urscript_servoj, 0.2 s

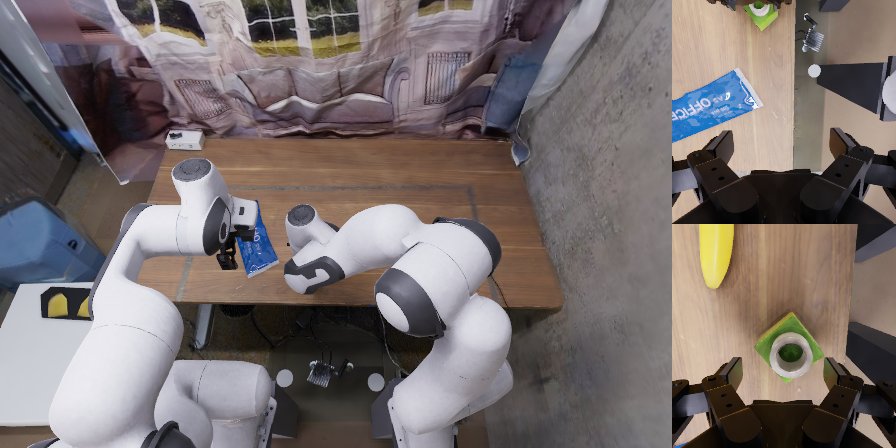R joints 22 13 17 -138 -10 151 93, 384 69 87, 2 -1 -100, -100 2 -2, 72. L joints -1 -40 1 -153 0 113 44, 333 246 314, 1 -1 -100, -100 0 -1, 85. Camera -101 -15 1155, 52 0 -85, 0 -100 0
servoj([0.3855, 0.2257, 0.3021, -2.4111, -0.1686, 2.6330, 1.6313]) # right
rq_move(38) # right
servoj([-0.0174, -0.7024, 0.0111, -2.6678, 0.0021, 1.9677, 0.7680]) # left
rq_move(0) # left

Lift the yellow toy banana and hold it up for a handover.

servoj([0.2988, 0.0797, 0.3197, -2.4418, 0.0235, 2.5256, 1.3287]) # right
rq_move(37) # right
